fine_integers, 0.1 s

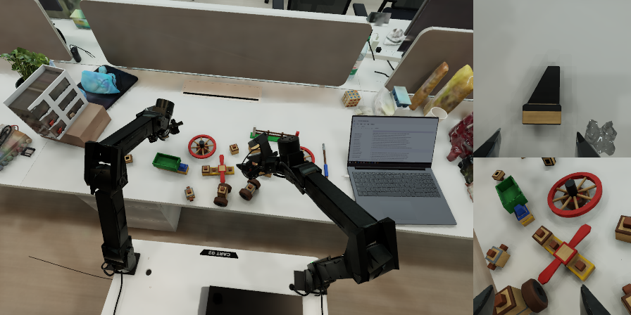R 329 -48 160, 32 79 -52, 75 -55 -37, 61. L 498 298 52, 43 25 -87, 51 -86 1, 53. Camera -101 -41 888, 52 3 -85, 9 -100 2
32889,-4810,16041,-21001,-8153,-8677,6099,49793,29763,5159,-28084,-7736,-7560,5298

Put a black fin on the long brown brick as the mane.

32905,-4827,16067,-21003,-8152,-8679,6187,50081,29844,4578,-28125,-7704,-7525,5360
